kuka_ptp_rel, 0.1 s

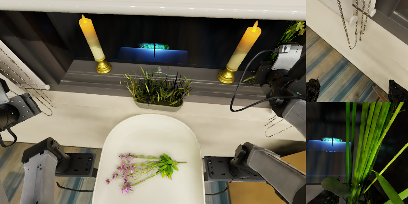R joints -24 57 26 14 -12 -11, 329 -423 201, 93 -20 -29, -18 -98 12, 28. L joints 36 23 40 -64 0 0, 132 404 183, 56 40 -72, 58 -82 0, 74. Camera -79 -23 573, 54 2 -84, 2 -100 -1

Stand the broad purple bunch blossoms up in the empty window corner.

R: PTP_REL {A1 -0.17, A2 -0.39, A3 -0.29, A4 -0.50, A5 -0.39, A6 -0.22}
R: GRIP(28.3)
